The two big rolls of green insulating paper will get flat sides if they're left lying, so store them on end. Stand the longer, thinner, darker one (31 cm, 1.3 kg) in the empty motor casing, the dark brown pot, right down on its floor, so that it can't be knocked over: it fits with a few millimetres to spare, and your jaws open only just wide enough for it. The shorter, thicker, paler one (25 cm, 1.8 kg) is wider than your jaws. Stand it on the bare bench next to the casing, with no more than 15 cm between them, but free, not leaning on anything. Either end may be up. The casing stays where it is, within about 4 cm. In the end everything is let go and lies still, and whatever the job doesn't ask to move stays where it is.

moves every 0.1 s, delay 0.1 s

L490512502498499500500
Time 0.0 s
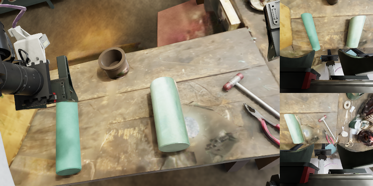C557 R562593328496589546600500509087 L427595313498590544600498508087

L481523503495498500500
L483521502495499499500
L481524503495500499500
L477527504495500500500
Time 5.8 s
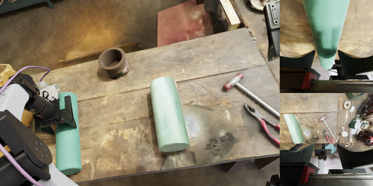C557 R562593328496589546600500509087 L393655317498600508597500524087

L502507500
L501508500
L501509500
L502510500
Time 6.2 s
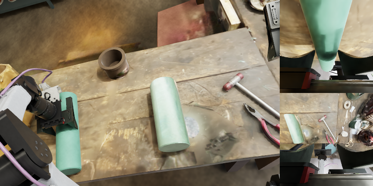C557 R562593328496589546600500509087 L393658317498600508597500524087

L502511500
L502511500
L502510500
L502509500
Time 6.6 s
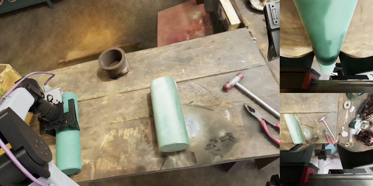C557 R562593328496589546600500509087 L393661317498600508597500524087

L501508500
L501508500
L501508500
L502505500
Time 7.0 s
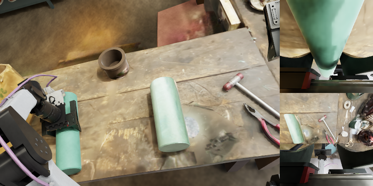C557 R562593328496589546600500509087 L393665317498600508597500524087

L502502500
hold
hold
hold
L501500501500501500460
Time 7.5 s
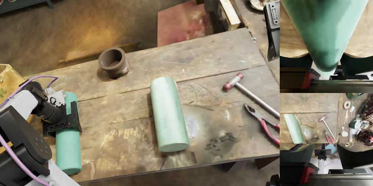C557 R562593328496589546600500509087 L393665317499600508597499524087

L501499501500501500460
L500499500500500500460
L499498500500500500460
R497501506502499501500 L499491500500500500460
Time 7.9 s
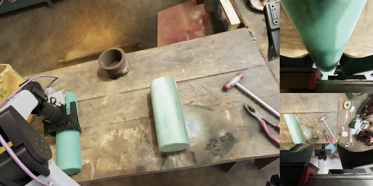C557 R562593328496589546600500509087 L394665317499600508597499524079

R494503513503497501500 L500485501
R487505524505495503500 L499470504502501501490
R480507531507492505500 L498455506503501501490
R482507523505493504500 L496456509505500502490
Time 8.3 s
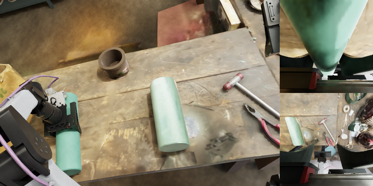C557 R561594333494586550599500511087 L395664315501600504597498524079

R482506518503493504500 L491446523513500506490
R481504518504493504500 L489436532518500508490
R479504523506492505500 L489424534521500509490
R483505515503494504500 L491431530520500508490
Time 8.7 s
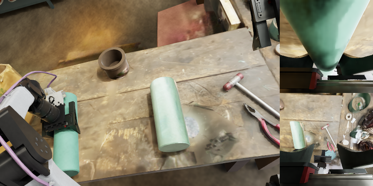C557 R557596340489583555599502517087 L395660314503600502597496523079

R488503507501495503500 L494438526519500508490
R485502511503494503500 L497431529523500508490
R487501510503495503500 L497434527522500507490
R482504514504493503500 L498422533526501508490
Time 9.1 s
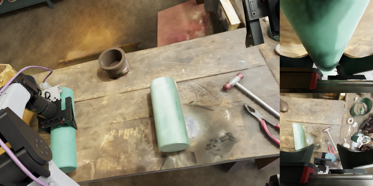C557 R554597344485581556598504520087 L395656317502600506597497523078

R486504510503495503500 L497426531525500508490
R488503506501495502500 L497432527522500508490
R486503509502495503500 L499427529524500508490
R487501509502495502500 L498431527523500508490
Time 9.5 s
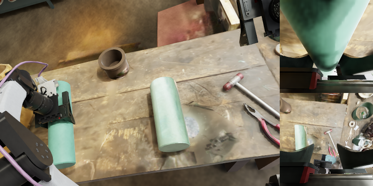C557 R552598347482579558597505523087 L395650320501599513598497522078

R489501506501496502500 L498433525522500507490
R485503510503494503500 L500423529526500508490
R486501510503495503500 L499425528525500508490
R488501505502495502500 L499428526524499508490
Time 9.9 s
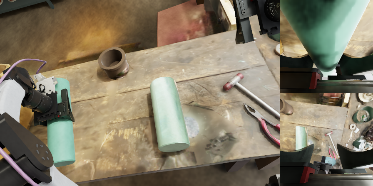C557 R549599350479577560596506526087 L395647322500599517598496521078

R491501502501497502500 L499432524522499507490
R485502509503495502500 L500423529526499508490
R486501509503495502500 L499425528525500508490
R488501505501495502500 L500427526525500507490
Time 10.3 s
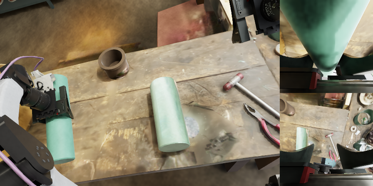C557 R548599351477576561596506528087 L395645324499598520598497521078

R492501502500497502500 L499430524523500507490
R487502508502495502500 L500422527526500508490
R487501507503495502500 L500424527526500508490
R489502505502496502500 L500426525525500507490
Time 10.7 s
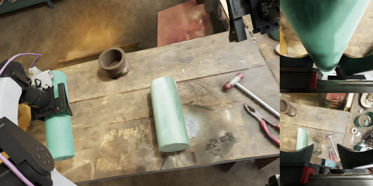C557 R546599353475575562595507530087 L395642326498597524598497521078

R492502502500497502500 L501429522523500507490
R493499502501497501500 L500431521522500507490
R485501509503494502500 L502419528528500508490
R485501509503495502500 L502419528528500508490
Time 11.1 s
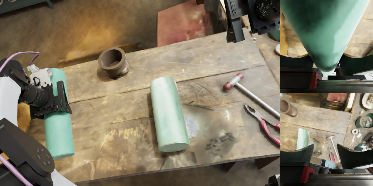C557 R545600354474574562595507531087 L395641327498596527598496521078

R488503505501496502500 L502424525525500507490
R486505508502495503500 L504421526527501507490
R487503508503495502500 L503431522523501506490
R484505509502494503500 L505427523525501507490
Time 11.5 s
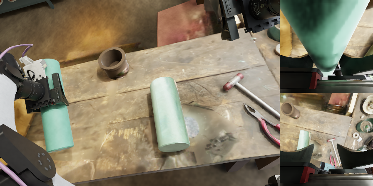C557 R542600357470571563593508535087 L395634331496593536598497521078

R488504505501495502500 L504429521524501507490
R491502503501496501500 L503431518523501507490
R484504507503494502500 L506422524527501507490
R485502508503495502500 L505424522526501507490
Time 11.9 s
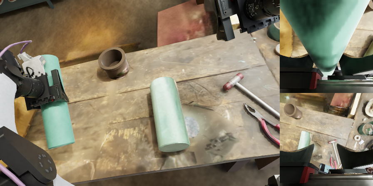C557 R539601359467570564592509538087 L396632334495591541598496520078

R488503503501496502500 L505427520524501507490
R484504507502494502500 L508418523528502507490
R486503507502495502500 L506421522527501507490
R488504504501496502500 L505423519525501507490
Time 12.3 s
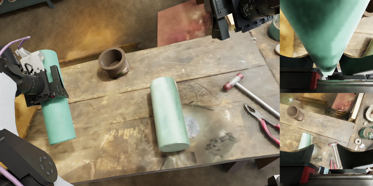C557 R536601361464567565591509541087 L397629337493588546598497520078

R493503501500497501500 L506428513522502506490
R490502504502496501500 L506425516524502506490
R490501503502496501500 L505426515524502507490
R492502502500497501500 L505426514523502507490
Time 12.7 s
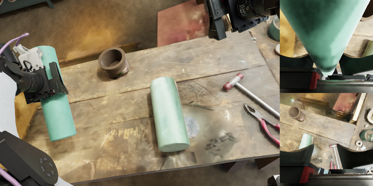C557 R534602362462566565590509543087 L397627339493587550598496520078

R494503500 L505428512522502506490
R495502500 L505430511521502506490
R485502506503494502500 L509419520528502507490
R485502506503494502500 L509419520528502507490
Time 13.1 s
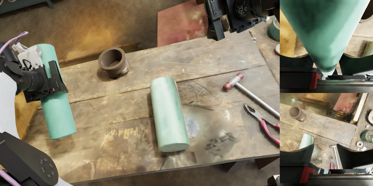C557 R533602363460564565589510545087 L397625341492585553598497520078

R488504503501495502500 L509424516525502506490
R484506506502494502500 L514426517525503506490
R482504509504494502500 L511431518524502506490
R473507510505491504500 L516427526529502507490
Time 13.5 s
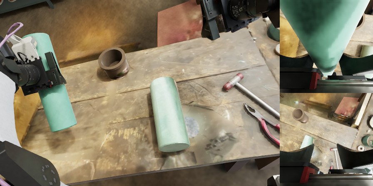C557 R528602366455561566586510550087 L399617347490576564598497519078

R468510511506489505500 L522424527532502506490
R476508506503492503500 L519431518527502505490
R483508501500494502500 L517441505521501503490
R480505504503493503500 L519447508522501503490
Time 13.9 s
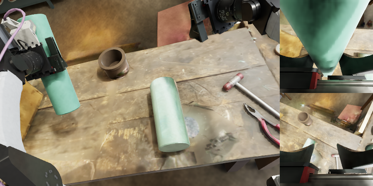C557 R521605369448556565582510557087 L404609356489563577599498516078

R470506507506490504500 L523446519528501505490
R472508504504490504500 L521445517526501505490
R470511502503489504500 L529443516526502504490
R469509503505489504500 L529441517529500505490
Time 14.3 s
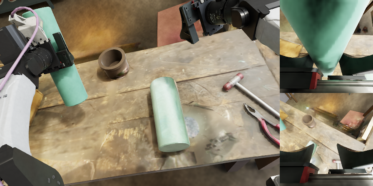C557 R513606372440548564576509564087 L410609364490552585599497513078

R471508501505490504500 L523439516529499505490
R471509498504489504500 L524440515528499504490
R471509498505489504500 L523440517529498504490
R470508497505489504500 L521438519529497504490
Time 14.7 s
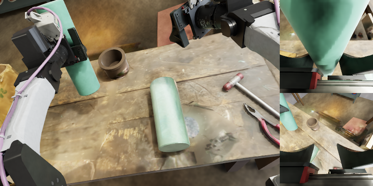C557 R503607373431539561569507572087 L419609373492535593599498510078

R470510494504489503500 L520442523527498503490
R471510494504489503500 L519451527524498502490
R471509494505489503500 L517462532521498502490
R479508494503491502500 L509471523515497501490
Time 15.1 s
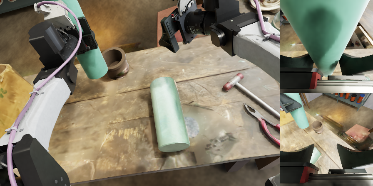C557 R494609372423532556560505580087 L428602382494517598600499506078

R480508492502491502500 L505469522514497501490
R480506493503492503500 L503457522516496501490
R479507492504492503500 L502444523519496501490
R481508492502492502500 L503442523518497501490
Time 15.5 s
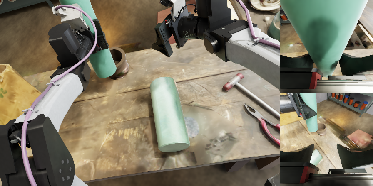C557 R489609371419528551554503584087 L432610388495519598600499505078

R485508493501494501500 L503443521518498501490
R488506495501495501500 L503443519518498501490
R489505495502495501500 L502443516517498501490
R490505496502496501500 L501443515517498501490
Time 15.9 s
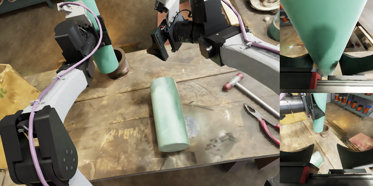C557 R484610369415524547549502587087 L434611393495516599600500505078

R491506495501496501500 L500443515517498500490
R491506495501496501500 L500444515516498500490
R491506496501496501500 L500444515516498500490
R493505496 L500443512516498500490
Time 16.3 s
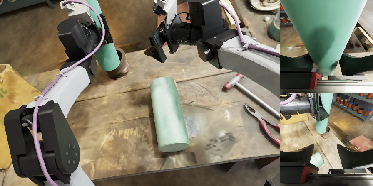C557 R482611368414522545547501589087 L435611395496516599600500504078

R495505497 L498443509516497500490
R497504498 L498442507516497500490
R497504499 L497442507516497500490
R497503499 L497442506516497500490
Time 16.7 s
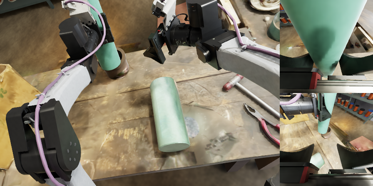C557 R482611367413522544545501589087 L435612396496516599600500504078

R497504499 L497441506516497500490
R498503499 L497443505515498500490
R499502499 L497446504514498501490
L498456502511499501490
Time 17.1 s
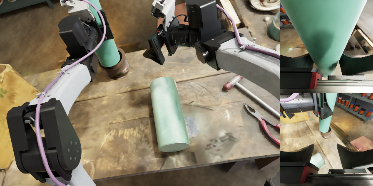C557 R481612367413522543545501589087 L435607398495510599600500505078

L498472498506499500490
L500487496
L500494495
L500493495
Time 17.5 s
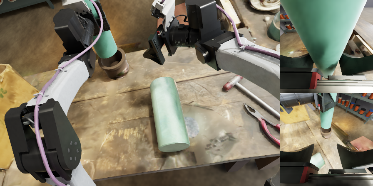C557 R481612367412522543544501590087 L434600399494504600600500507078

L500492496
L501492496
L501492496
L500492496
L500493496
L500495497
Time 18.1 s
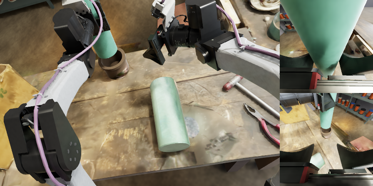C557 R481612367412522543544501590087 L434598399494503600600499507078

hold
L500504500
L500507501
L500508501
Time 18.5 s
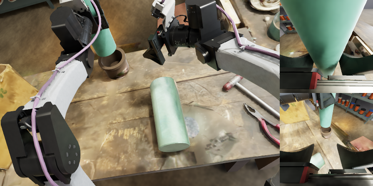C557 R481612367412522543544501590087 L434596398494501600600499507078

L500507501
L500512503
L501517505
L500517505
L501524505496500500490
L501531506494500500490
L501533506494500500490
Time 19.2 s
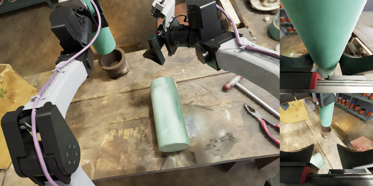C557 R481612367412522543544501590087 L434594399494498600600499506078

L501536507494500500490
L501539508494500500490
L501542508493500500490
L501543508493500500490
L501543508492500500490
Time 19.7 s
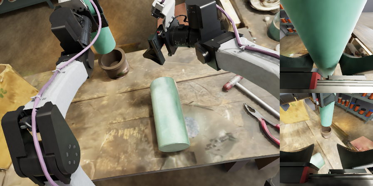C557 R481612367412522543544501590087 L434594399494497600600499506078

L501543508492500500490
L501542509492500500490
L501542509492500500490
L501542509492500500490
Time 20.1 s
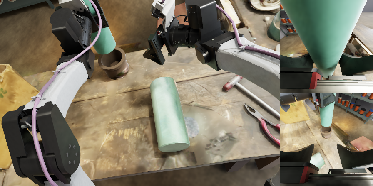C557 R481612367412522543544501590087 L434594399494496600600499506078

L501540508492500500490
L501534506493500500490
L500520503496500500490
L500503500
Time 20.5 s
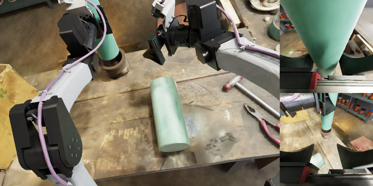C557 R481612367412522543544501590087 L435606400494504600600499506078

L500490499
L499485499503500501490
L499486499503500501490
L499486499503500501490
L499486499
L500486499
L500487499
L499487499
L499487499
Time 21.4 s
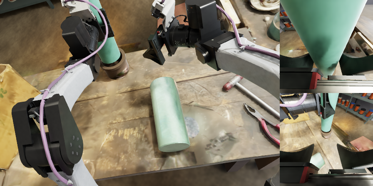C557 R481612367412522543544501590087 L435608400494506600600500506078

L500487500
L500487500
L499488500
L500488500
L499488500
L500488500
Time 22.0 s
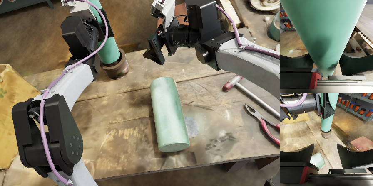C557 R481612367412522543544501590087 L435608400494506600600500506078

L500490500
L500492500
L500496499
L499499500
